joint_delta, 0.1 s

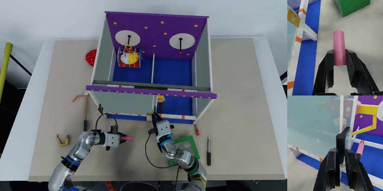R joints -41 -28 18 -39 69 53 -46, 342 -52 181, 93 33 -18, 33 -94 0, 13. L joints -25 79 -14 -19 -33 10 -59, 262 86 118, 13 -78 -62, -95 8 -30, 18. Camera 75 -10 1044, 39 1 -92, -2 -100 -1

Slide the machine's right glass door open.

R497497500499492493502521 L490499505493498498499482
